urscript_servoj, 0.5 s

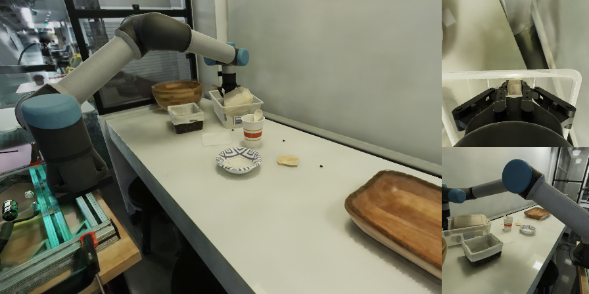R joints -174 -28 46 -107 -90 -55, 829 222 59, 0 0 -100, 88 -48 0, 28. Camera -52 -685 418, 59 67 -46, 73 -68 -5
servoj([-3.0368, -0.4943, 0.7989, -1.8742, -1.5691, -0.9629])
rq_move(171)

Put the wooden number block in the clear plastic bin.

servoj([-3.0406, -0.4740, 0.8087, -1.9018, -1.5682, -0.9657])
rq_move(255)
